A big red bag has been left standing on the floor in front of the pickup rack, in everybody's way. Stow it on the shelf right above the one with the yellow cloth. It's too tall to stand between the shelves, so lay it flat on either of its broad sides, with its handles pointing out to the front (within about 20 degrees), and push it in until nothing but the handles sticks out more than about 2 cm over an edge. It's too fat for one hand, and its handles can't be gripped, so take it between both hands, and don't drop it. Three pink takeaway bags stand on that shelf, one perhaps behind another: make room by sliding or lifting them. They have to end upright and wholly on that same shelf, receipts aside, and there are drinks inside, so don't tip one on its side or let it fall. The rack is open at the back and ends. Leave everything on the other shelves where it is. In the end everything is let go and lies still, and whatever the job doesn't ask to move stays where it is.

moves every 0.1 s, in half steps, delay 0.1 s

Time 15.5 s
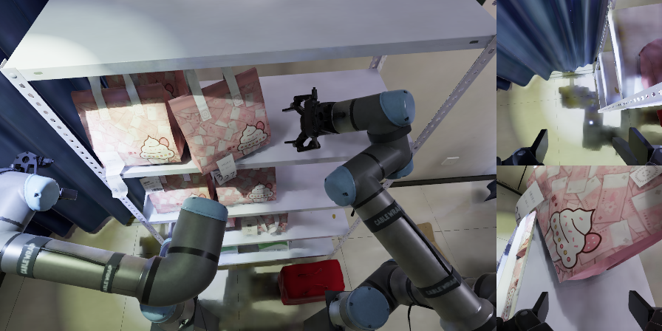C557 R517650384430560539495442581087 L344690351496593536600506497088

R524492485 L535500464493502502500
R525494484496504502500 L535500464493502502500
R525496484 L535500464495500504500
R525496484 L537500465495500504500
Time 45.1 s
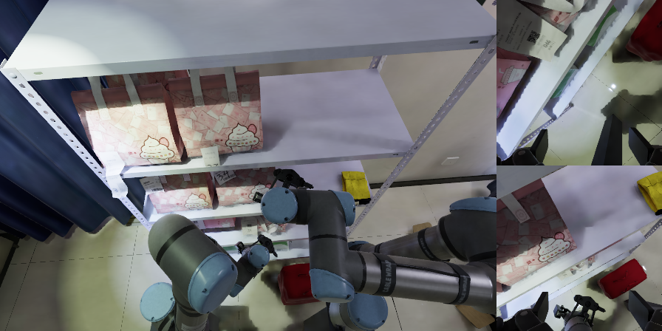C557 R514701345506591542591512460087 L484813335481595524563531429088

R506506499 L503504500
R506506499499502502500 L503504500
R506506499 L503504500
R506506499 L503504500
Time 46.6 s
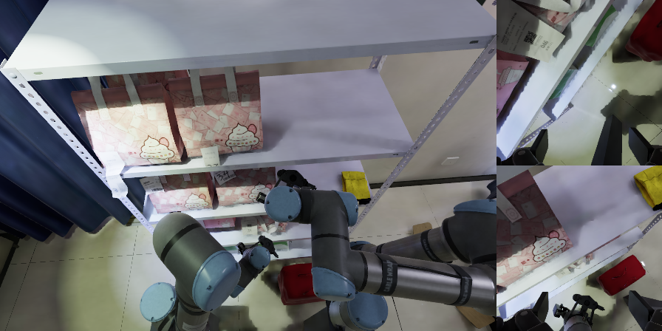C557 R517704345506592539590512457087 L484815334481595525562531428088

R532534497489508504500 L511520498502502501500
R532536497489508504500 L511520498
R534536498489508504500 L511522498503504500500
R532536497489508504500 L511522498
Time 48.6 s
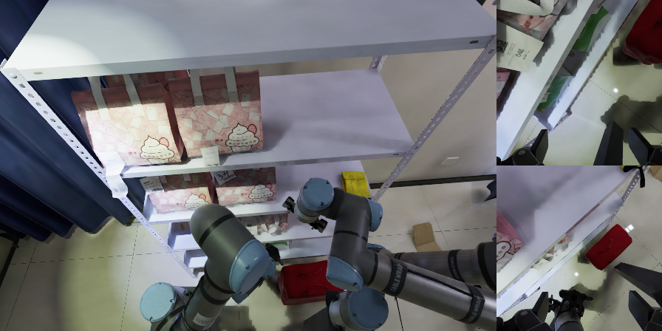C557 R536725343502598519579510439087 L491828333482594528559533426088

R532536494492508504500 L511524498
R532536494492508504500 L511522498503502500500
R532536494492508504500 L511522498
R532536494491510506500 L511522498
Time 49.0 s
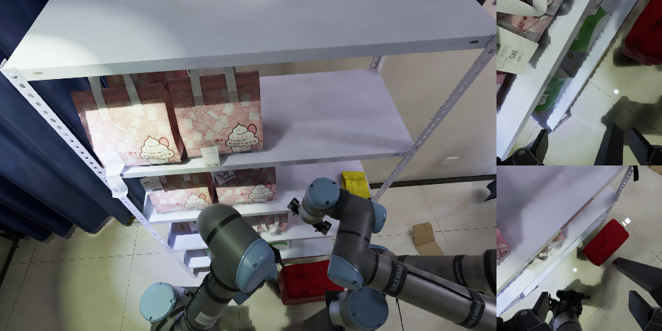C557 R540729342501599515576508436087 L492831332483594529559534426088

R533536493491510506500 L511524498503504500500
R533536493491510506500 L511524498
R533538493492510504500 L510524497
R532536494492508504500 L510522497
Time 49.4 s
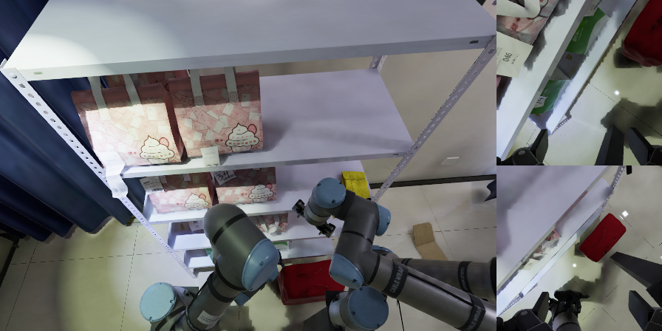C557 R544733341500599511574508433087 L493834332483594530558534426088

R532536494492508504500 L510522497
R532536494492508504500 L510522497503502500500
R533536493492510504500 L511524498
R532538491492510504500 L511524498
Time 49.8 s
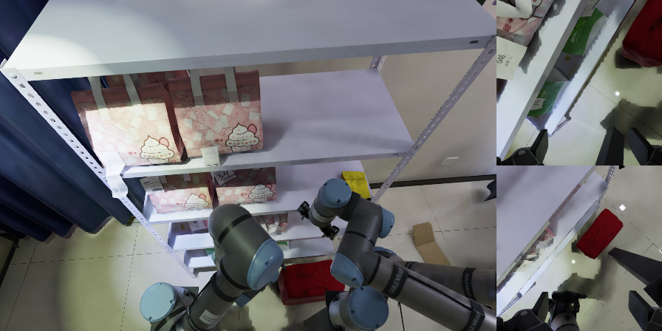C557 R548738340498600507571506429087 L494837331484594531557534426088

R532538491491510506500 L511524498503502500500
R532538491491510506500 L510524497
R532538491491508506500 L510524497503504500500
R532536491492508504500 L510524497
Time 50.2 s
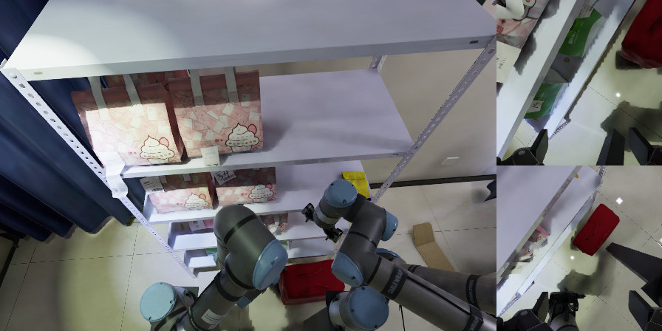C557 R552742340497600504568505427087 L496839331484593532557535426088

R532536491492508504500 L510524497
R532536491492510504500 L510524497503502500500
R532536491492510504500 L510524497503502500500
R532536491492510504500 L510524497
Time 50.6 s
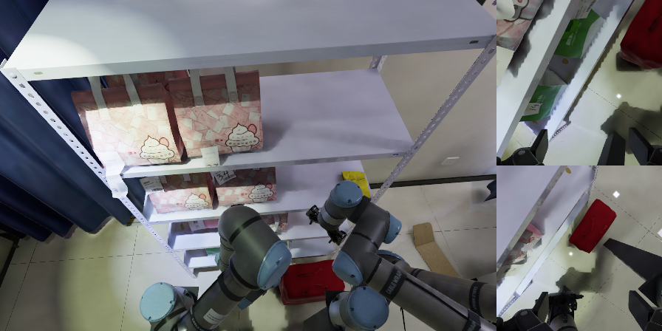C557 R556747338495600500564504424087 L497843330485593533556536425088

R532538491492510504500 L511524498504502498500
R532538491492510504500 L511524498
R532538491492510504500 L511524498
R530538490492510504500 L510524497501504498500
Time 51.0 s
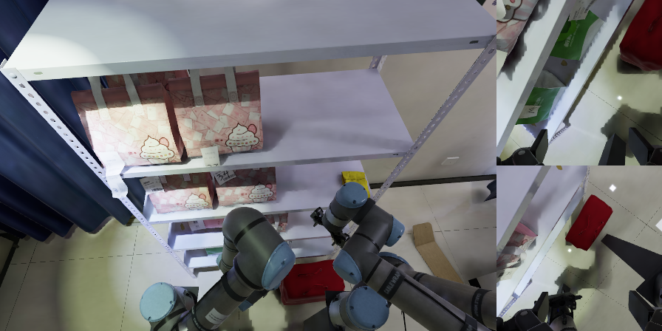C557 R560752337493600497561502421087 L498845330486593534556536425088

R530538490492510504500 L510524497
R530538490494510505500 L510526497503504500500
R530538490494510505500 L510526497
R530538490494510505500 L510526497
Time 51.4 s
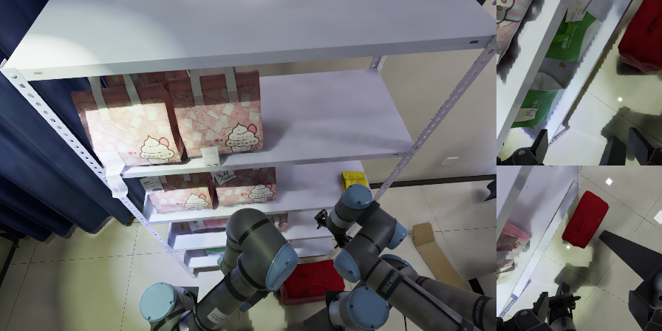C557 R563756336491599495558501418087 L499848330486593535555536425088

R530538490492510504500 L510526497504502498500
R530538490492508504500 L510524497
R531538489492508504500 L510524497
R531536489492508504500 L510524497504502498500
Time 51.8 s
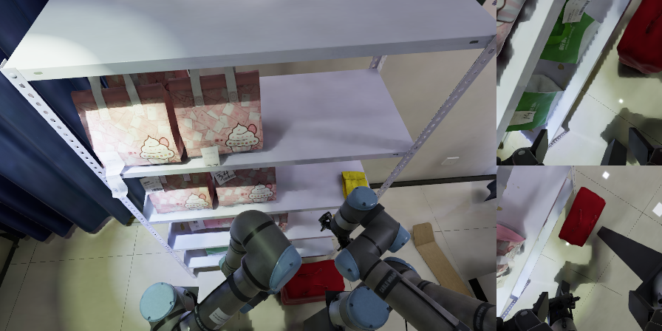C557 R566760335489599492554500416087 L500851329487592536554537425088

R531536489492510504500 L510526497
R531536489492510504500 L510526497503504500500
R528538489492510504500 L510526497
R528538489492510504500 L510526497503504500500
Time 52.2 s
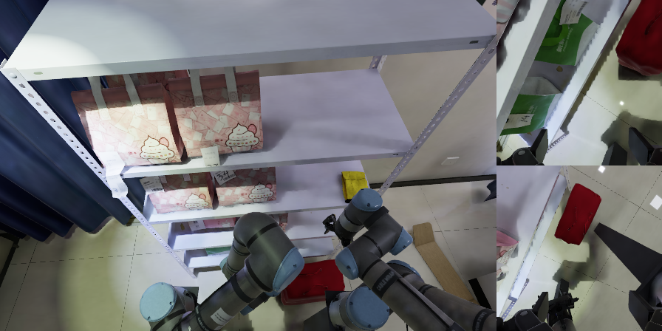C557 R571765334487599489551497414087 L501854329488592537554538425088

R528538489494510505500 L510526497
R530538487495510504500 L510526497504504498500
R531538489495510504500 L510526497
R530538487493510502500 L508526496
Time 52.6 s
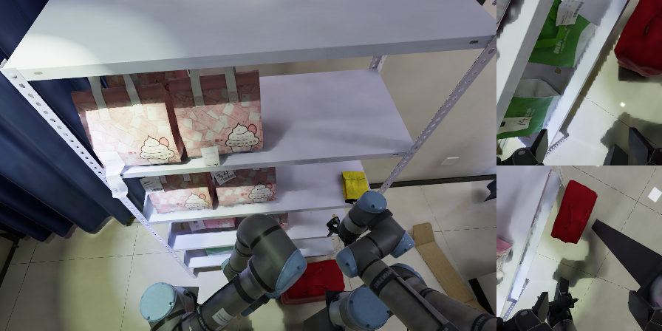C557 R574770332484598487547496412087 L503858328489592539553538424088

R530538487492510504500 L508526496
R528538489492510504500 L508526496502502497500
R528538489492510504500 L510526497
R528538489492510504500 L510526497504504498500
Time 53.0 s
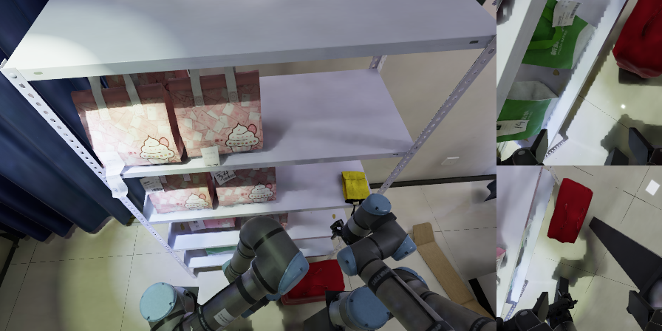C557 R578774331482597485543494410087 L504861328490591539553538424088

R528538489492510504500 L510526497
R530538487492510504500 L510526497
R530538487495510504500 L510528497504504498500
R530538487495510504500 L508528496
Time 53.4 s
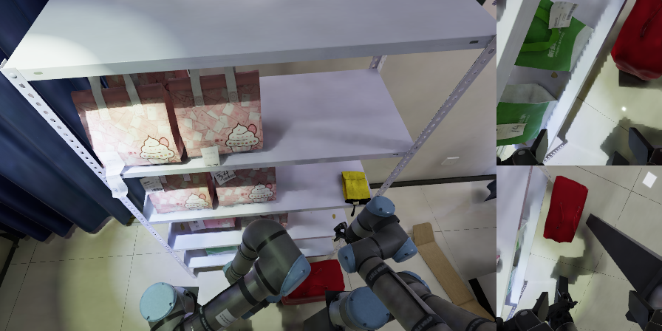C557 R581779330480596483539492408087 L505864327491591541552539424088

R528538489495510504500 L508528496
R530540490492508504500 L509528494502502497500
R529540492492508504500 L509528494504502498500
R529540492492508504500 L511528496
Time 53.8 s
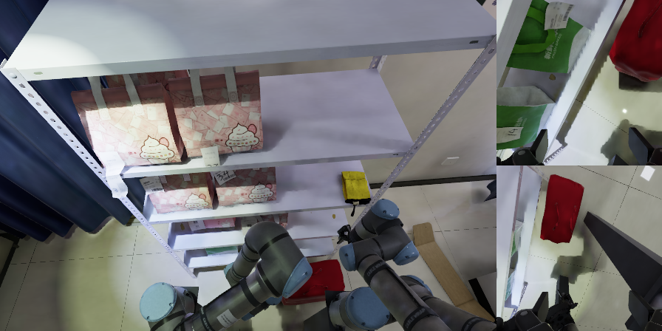C557 R584783329478596481536490407087 L506867327493591542552539424088

R529540492492510504500 L510528497504504498500
R529540492492510504500 L510528497
R529540492492510504500 L510528497504504498500
R529538492493508502500 L508528496
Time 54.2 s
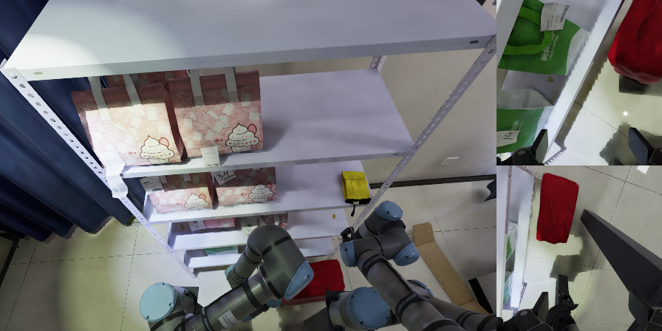C557 R588788328476595479532487406087 L507870326494590543551540424088

R528540493493508502500 L508528496504504498500
R528540493493508502500 L508528496
R528540493495508504500 L508528496502504497500
R528540493494508505500 L508530496
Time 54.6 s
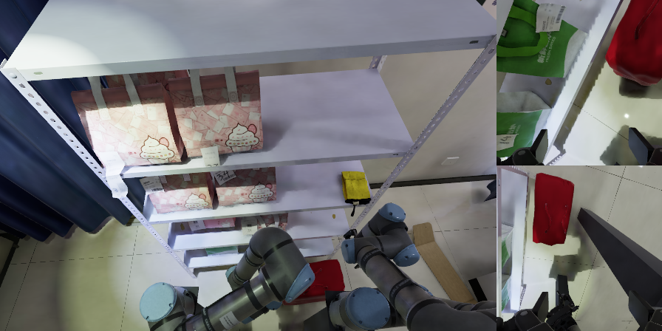C557 R591792327474594477529485406087 L508873326495589544550541424088

R526540495494508505500 L509530494502504497500
R526540495492508504500 L509530494504504498500
R526542495492508504500 L509530494505504496500
R525540497493508502500 L508528496505502496500
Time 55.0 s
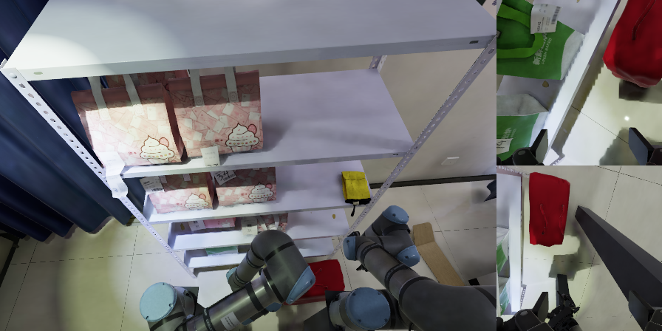C557 R595798326471593475526483405087 L509877325497589546550541423088

R527540498495508504500 L508528496
R527540498495508504500 L508528496502502497500
R527542498495508504500 L508528496502502497500
R524542498495508504500 L508528496504504498500
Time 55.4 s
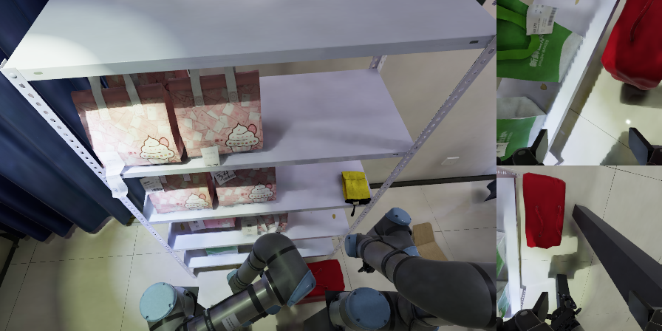C557 R598802325469592474523481405087 L510880324499588547550541424088

R524542498495508504500 L508528496
R524542498495508504500 L508528496504504498500
R526542499495508504500 L508528496
R526542499495506504500 L508526496502504497500
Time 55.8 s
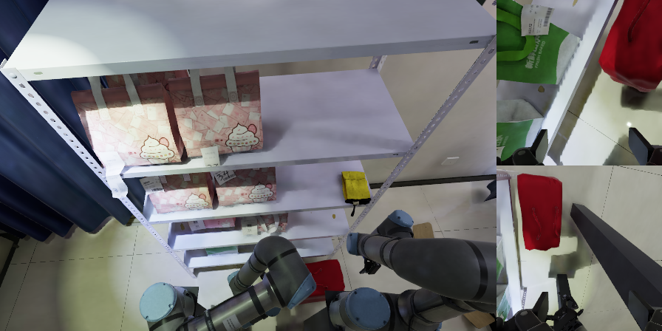C557 R601808325467590473520479404087 L511884324500588548549542423088

R526542499495506504500 L508526496
R524542498495506504500 L508526496504504498500
R524544498495506504500 L508526496
R523544500496506505500 L508526496504502498500
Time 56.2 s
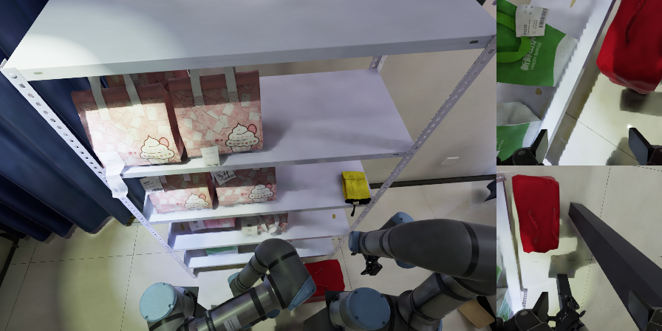C557 R603812325465589472518477404087 L512887323502587549548542423088

R523544500496508505500 L508526496505502496500
R523544500496508505500 L508526496504502495500
R523544500496508505500 L508526496504504495500
R521544499496506502500 L506526495
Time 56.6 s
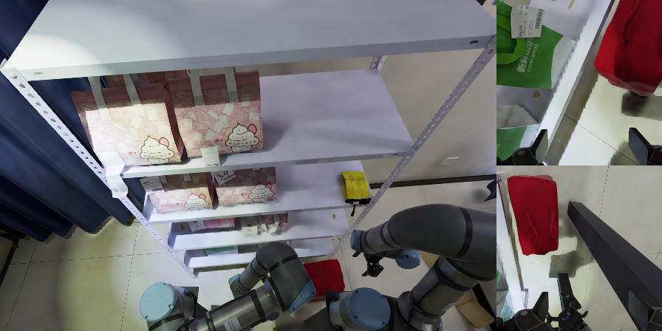C557 R606818324462588472515475404087 L513890322504586550548543423088

R521544499496506502500 L505526496
R521544499496506502500 L505526496504504498500
R521544499498506503500 L505524496
R521544499498506503500 L505524496
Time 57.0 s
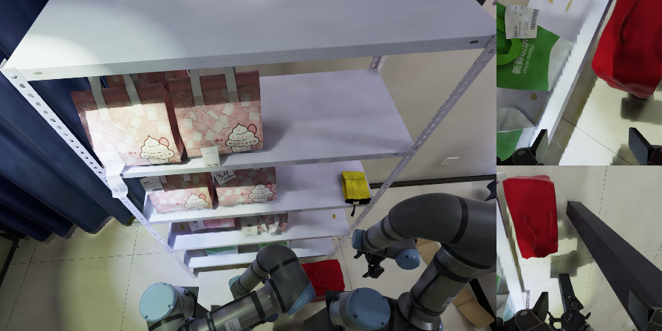C557 R609823324460587471513474404087 L513893322505586551548543423088

R521546499498506503500 L505524496504502498500
R521546499498506503500 L508524496
R521546499498506503500 L508524496502502497500
R521546499498506503500 L508524496502504497500
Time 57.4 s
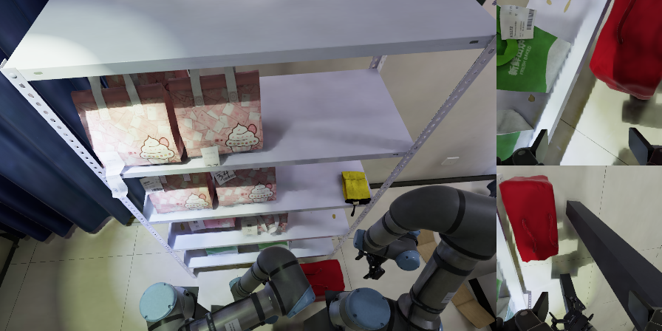C557 R611828324459586471511473404087 L514896321506585552547544423088

R521546499498506503500 L505524496502504497500
R520546500498506503500 L505524496502504497500
R518546499498506503500 L505524496502504497500
R518546499498506503500 L505524496504502498500
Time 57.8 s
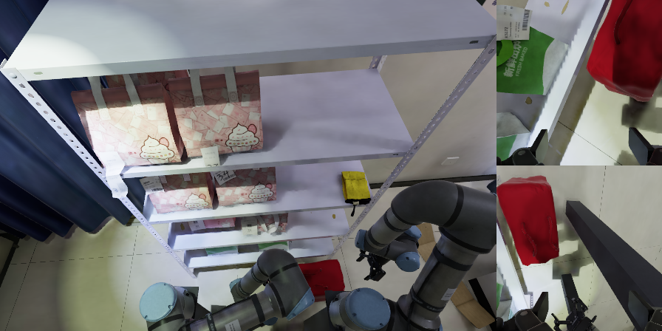C557 R614834324457586471509472404087 L515899321508584553547544423088

R518546499498506503500 L506524495504502498500
R518546499498506503500 L505524496504502498500
R518546499498506503500 L505524496504502495500
R518546499498506503500 L505522496
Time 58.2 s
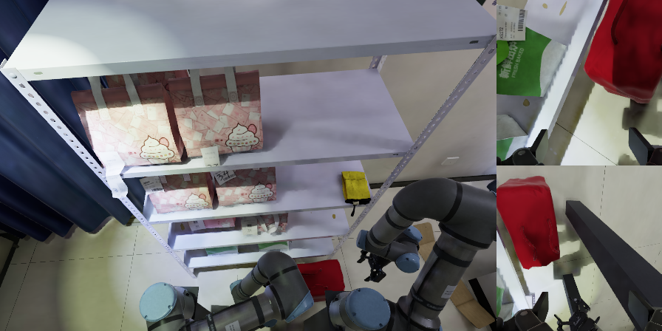C557 R616840323455585472506471404087 L515902320510584554546544423088

R518546499498506503500 L505522496502502497500
R518548499499506502500 L505522496502504497500
R517548498 L505522496
R517548498499506502500 L505522496504504498500
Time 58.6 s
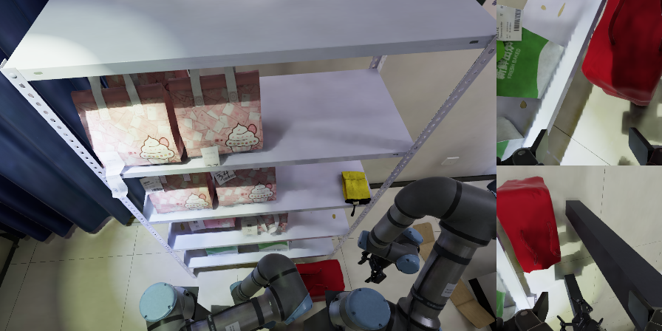C557 R618844323453584472504471405087 L516904320512583555546544423088

R517548498 L505522496
R517548498498506503500 L505522496504502498500
R517548498498506503500 L505522496504502498500
R516548499498506503500 L505522496502502497500
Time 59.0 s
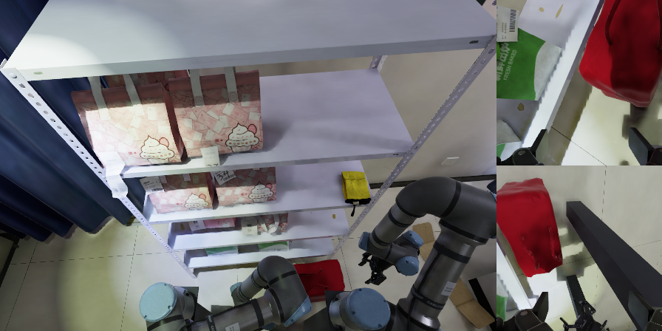C557 R620850323452583473502470405087 L517907319513582556546545423088

R516548499 L505522496502502497500
R516548499 L505522496502502497500
R516548499499504502500 L505522496502504497500
R516548499 L505522496
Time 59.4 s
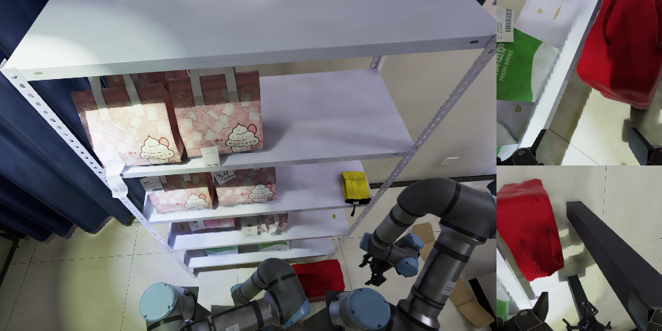C557 R622856323450583473500469405087 L517910319515581556546545423088

R516548499499506502500 L505522496504504498500
R516548499499506502500 L505522496
R516548499499506502500 L505522496505502496500
R514548501 L505522496
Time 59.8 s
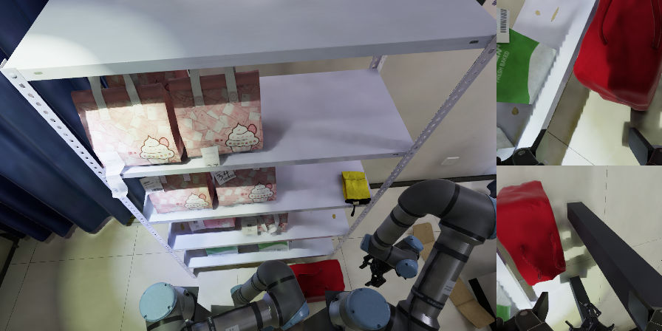C557 R623861322449582474498469405087 L518912318516581557545545423088

R513548500499504502500 L505520496504502495500
R513548500499504502500 L505520496
R513548500 L505520496502504497500
R513550500499506502500 L504520495
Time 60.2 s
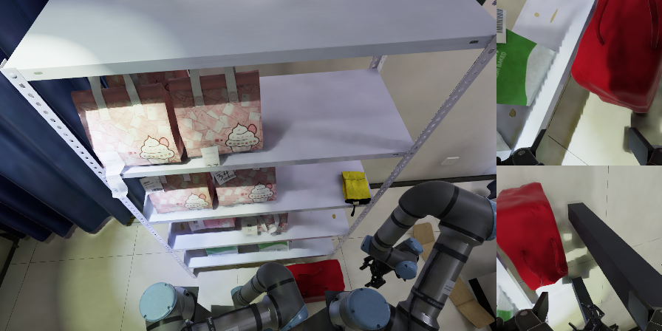C557 R625868322448582474497468405087 L519915318518579558545546423088

R513550500 L504520495502504497500
R513550500 L504522495
R513550500499506502500 L505522496
R512548501 L505522496502502497500
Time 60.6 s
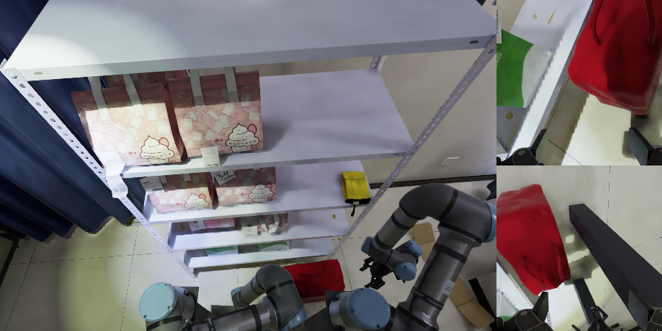C557 R627873322447581475495468405087 L519917317520579558545546423088

R512548501 L504520498
R512548501499504502500 L504520498504502498500
R512550501 L504520498504504498500
R512550501499504502500 L505520496
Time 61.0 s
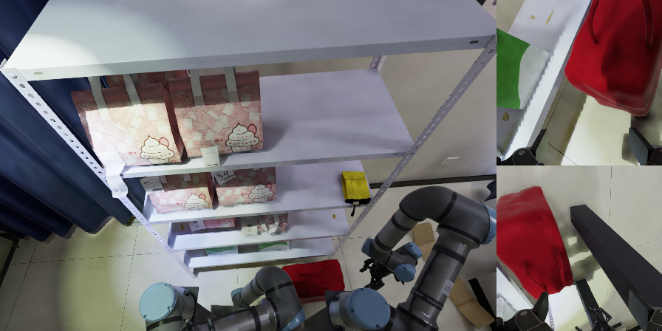C557 R628879322446581476493467406087 L520919317521578559545546423088

R510550500 L504520495502504497500
R510550500499504502500 L504520495
R510550500499506502500 L504520495502502497500
R510548500 L505520496502502497500
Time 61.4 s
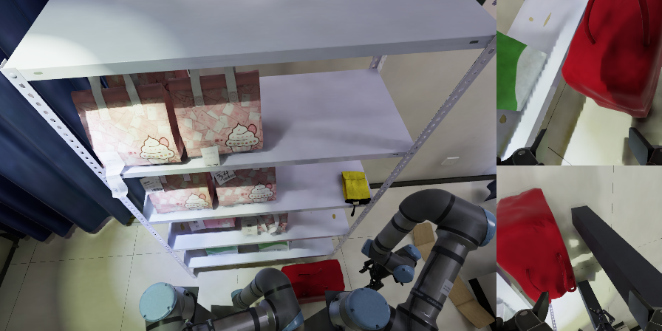C557 R629885323446581477492467406087 L520922316523577560544546423088

R510548500 L505520496504502495500
R510548500500504500500 L504520498
R510550500500504500500 L504520498502502497500
R510550500 L502520497504504498500
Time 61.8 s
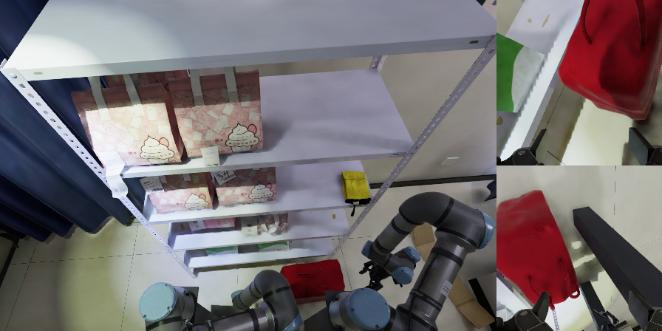C557 R631891322445580477490467406087 L521924316525576560544546423088

R510550500497504500500 L502520497
R510550500497504500500 L504520495504504498500
R510550500497506500500 L505520496
R510550500 L505518496502502497500
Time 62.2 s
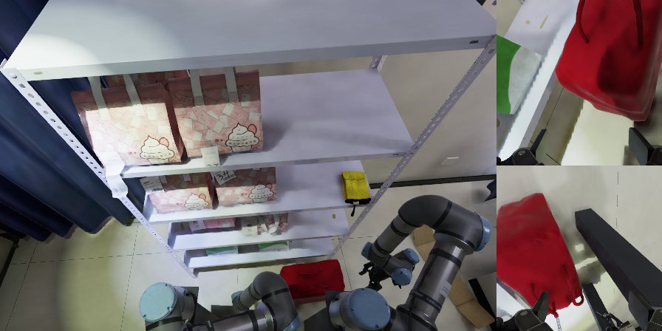C557 R632897323444580478488466407087 L521927315526575561544547423088

R508550499 L505518496
R507550500500504500500 L504518498502502497500
R507550500 L504520498
R507550500500504500500 L504520498504502495500
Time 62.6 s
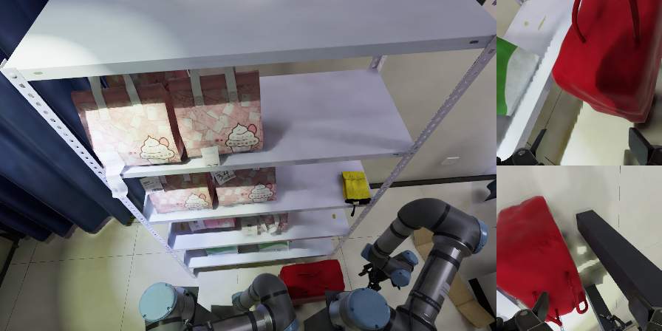C557 R633902323444580479487466407087 L522929315527574561544547423088

R509550502 L502520497
R510550500500504500500 L504520495504504495500
R510550500499506502500 L504518495
R508550499 L505518496
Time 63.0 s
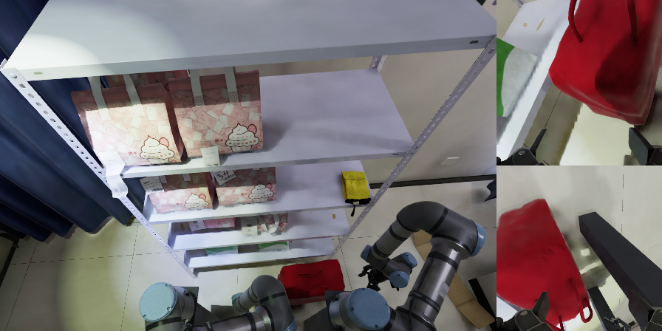C557 R634908323444580480486466407087 L522931314529573562544547423088

R508550499 L504518498502504497500
R507550500498504499500 L504518498
R507548500 L504518498
R507546500498504499500 L505518496502502497500
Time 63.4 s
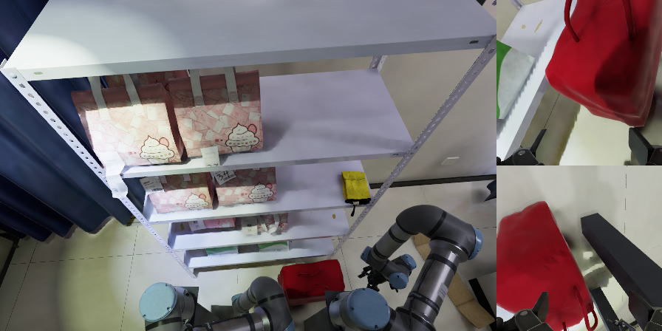C557 R635914323443580480484466407087 L523933314531572562543547423088

R507544500 L505518496
R507540500 L502516497
R506538499500504500500 L502514497504502498500
R506534499 L501514498
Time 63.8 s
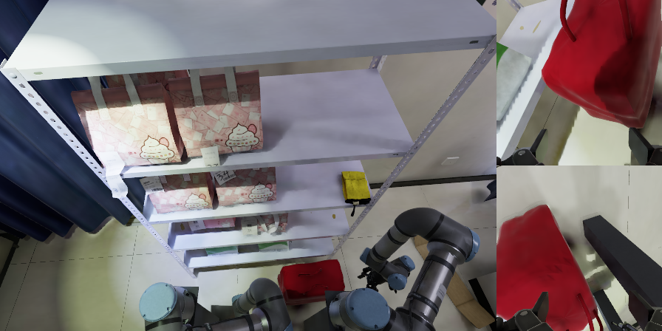C557 R636919323443580481482466408087 L523935313532571562543547423088

R504530498 L501512498
R503528500 L501510498
R503524500 L503510500
R503522500499502502500 L501508498501502498500
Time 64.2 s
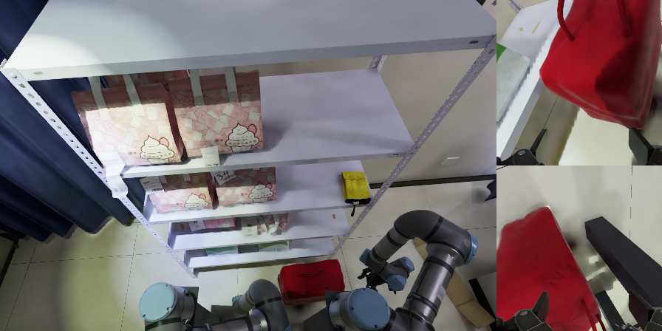C557 R636923323443580482481466408087 L523937313533570563543548424088

R503516500 L500508500
R501516498 L500506500
R501514498 L501506498
R501514498 L502506501
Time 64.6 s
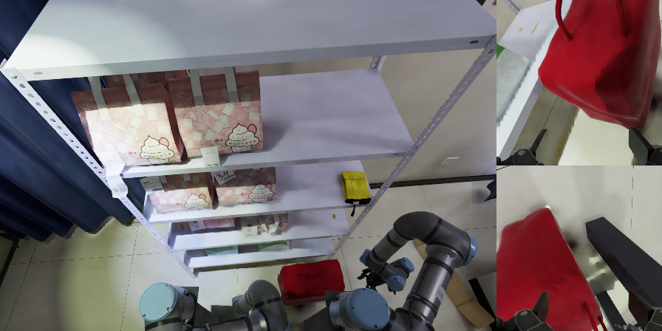C557 R637925323443580482481465408087 L524938313534570563543548423088

R501514498 L502506501
R501514498498502499500 L502504501
R500512500 L500504500
R500512500 L500504500
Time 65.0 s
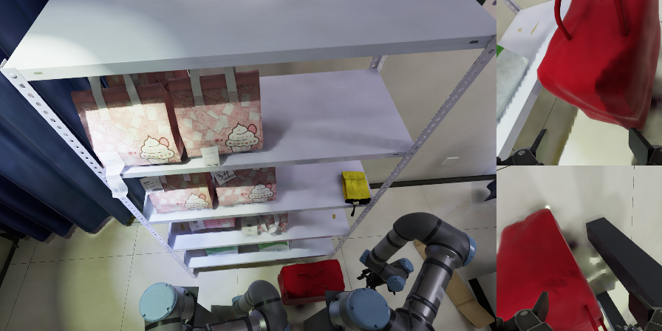C557 R637926323442580482480465408087 L524938313534570563543548423088

R502510501 L500504500
R502510501 L500504500
R503510500 L500504500
R501510498 L501504498501502498500
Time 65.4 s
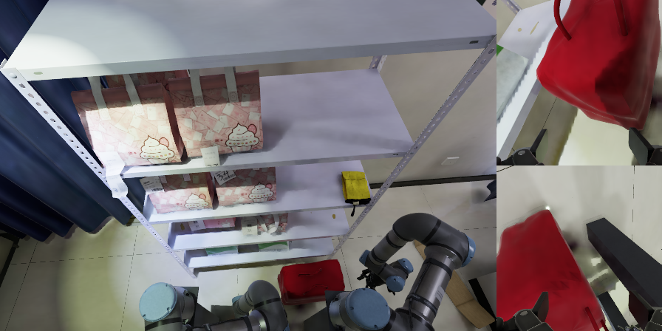C557 R637927323443580482480465409087 L524938313534570563543548423088

R501510498 L501504498
R501510498 L501504498
R501510498 L501504498
R501510498 L500504500
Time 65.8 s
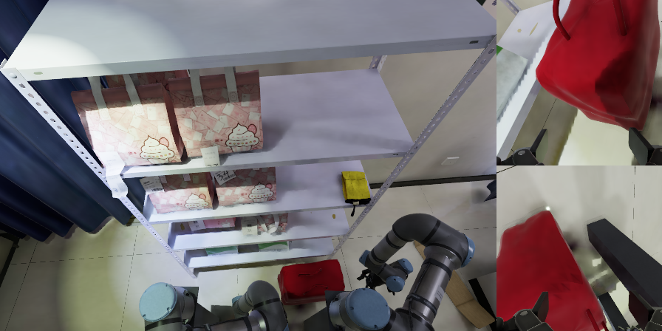C557 R637929323443580482480465409087 L524939313535569563543548423088

R501510498 L500504500
R500508500
R498506499
R498504499
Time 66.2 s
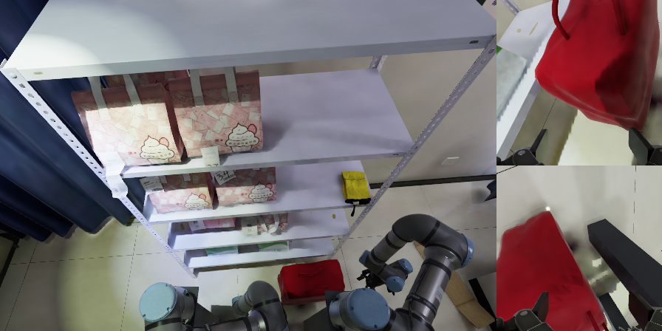C557 R638929323443580482480465409087 L524939313535569563543548423088

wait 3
R497512500 L503512502
R496522502 L506524505
R495532504500502500500 L510534507
R494540505 L511540508
